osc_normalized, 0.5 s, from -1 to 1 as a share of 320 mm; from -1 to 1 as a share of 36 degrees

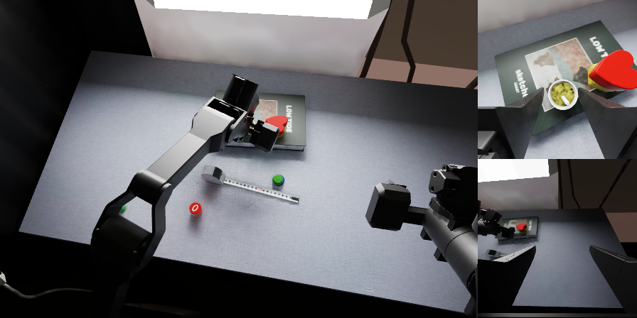R 354 -249 283, 75 0 -66, 0 -100 -1, 86. L 568 53 54, 55 -18 -82, -31 -95 0, 53. Camera 149 6 745, 42 7 -90, 16 -99 0

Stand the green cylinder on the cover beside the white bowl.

[0.000, 0.000, 0.000, 0.000, 0.000, 0.000, -1.00, -0.001, 0.002, 0.047, 0.000, 0.000, 0.000, -0.22]
